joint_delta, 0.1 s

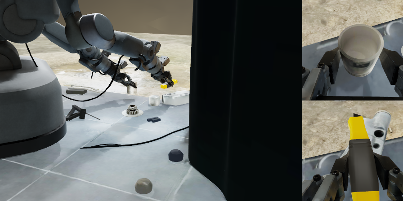R joints -44 81 -16 65 24 -24 8, 569 56 123, 65 36 -67, 50 -87 1, 34. L joints 65 -61 15 -84 -58 -6 -44, 442 211 89, 73 15 -66, 31 -94 12, 50. Camera -125 -1197 530, 41 85 -32, 90 -43 0

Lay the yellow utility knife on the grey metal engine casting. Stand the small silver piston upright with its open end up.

R517501481486525508511485 L499497506505511496497486
